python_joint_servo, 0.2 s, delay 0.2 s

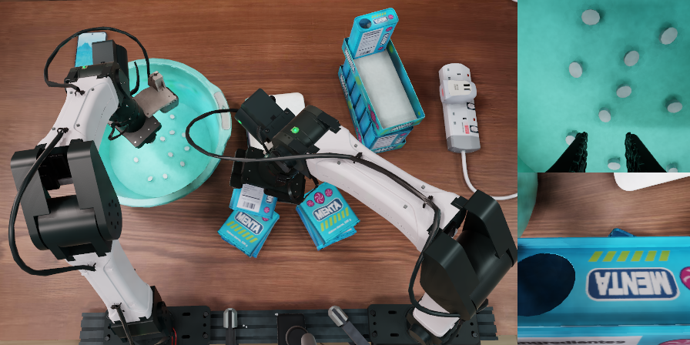R joints 45 105 85 -58 -17 56, 238 56 130, -9 34 -94, -19 -93 -32, 79. L joints 7 116 83 -54 3 53, 385 290 51, 6 -7 -100, -71 -71 0, 22. Camera 25 43 903, 30 1 -95, -1 -100 -2
right.servo_j([0.793, 1.834, 1.475, -1.021, -0.302, 0.981])
right.gripper.move(0.079)
left.servo_j([0.118, 2.025, 1.445, -0.935, 0.058, 0.917])
left.gripper.move(0.022)

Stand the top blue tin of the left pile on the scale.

right.servo_j([0.705, 1.705, 1.373, -0.815, -0.204, 0.694])
right.gripper.move(0.038)
